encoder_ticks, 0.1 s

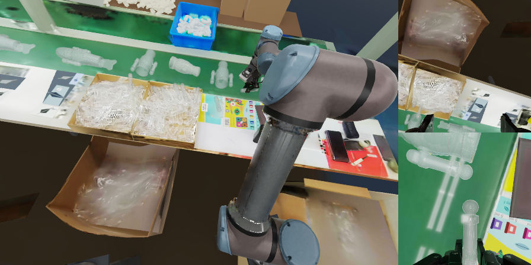R joints 66 -54 85 -121 -90 -112, 680 -459 52, 0 1 -100, -100 2 0, 22. L joints 72 -127 112 -103 -82 -15, 373 365 430, 49 -1 -87, 0 100 -1, 88. Camera 73 -3 757, 47 -18 -86, -21 -97 9
2802,1432,3018,671,1020,772,22,2872,607,3319,879,1114,1876,88

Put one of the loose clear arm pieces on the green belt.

2814,1481,2966,674,1020,820,0,2872,607,3319,879,1114,1876,88
